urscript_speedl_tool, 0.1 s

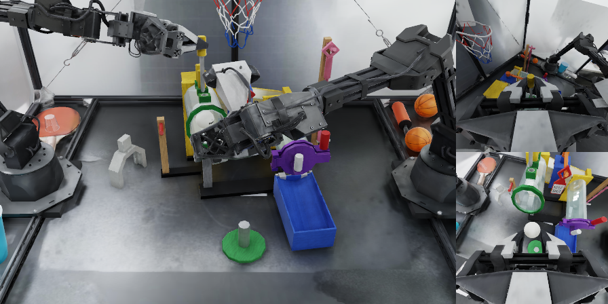R -4 513 715, -21 71 68, 95 -2 30, 38. L -56 375 876, 87 32 37, 44 -19 -88, 16. Camera 729, 0 59 81, 100 0 0

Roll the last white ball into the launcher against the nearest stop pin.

speedl(in_tool([0.024, -0.012, 0.039, 0.02, 0.11, 0.02]), a=5) # right
rq_move(153) # right
speedl(in_tool([0.000, 0.000, 0.000, 0.00, 0.00, 0.00]), a=5) # left
rq_move(255) # left
